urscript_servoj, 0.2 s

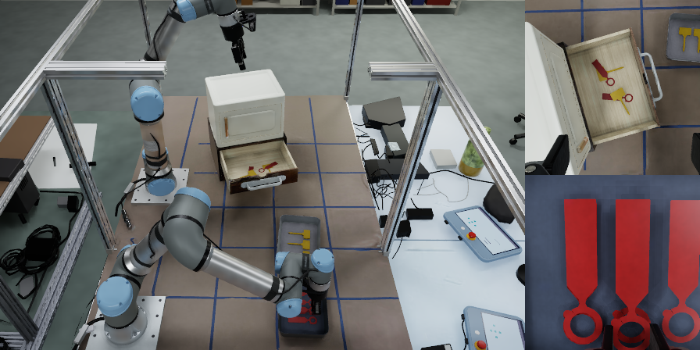R joints 84 -53 86 -123 -91 176, 692 -311 24, 0 0 -100, 4 100 0, 28. L joints -73 -91 -32 -132 86 16, 426 336 692, 26 0 -97, -1 -100 0, 87. Camera 496 -1158 1490, 0 74 -68, 100 0 0
servoj([1.4682, -0.9332, 1.5017, -2.1500, -1.5902, 3.0774]) # right
rq_move(173) # right
servoj([-1.2795, -1.5904, -0.5668, -2.3029, 1.5023, 0.2859]) # left
rq_move(2) # left

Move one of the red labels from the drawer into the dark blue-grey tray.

rq_move(235) # right
rq_move(0) # left
